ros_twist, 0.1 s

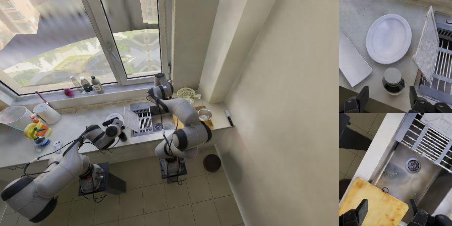R 374 -351 340, 0 -1 -100, 86 50 -1, 67. L 247 69 256, 50 17 -85, 33 -94 0, 66. Camera -376 -274 1322, 56 -10 -82, -18 -98 0

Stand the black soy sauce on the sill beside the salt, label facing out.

right_twist: {linear: {x: 0.000, y: 0.000, z: 0.000}, angular: {x: 0.00, y: 0.00, z: 0.00}}
right_gripper: {position: 0.066}
left_twist: {linear: {x: 0.057, y: 0.017, z: -0.087}, angular: {x: 0.00, y: 0.00, z: 0.00}}
left_gripper: {position: 0.066}
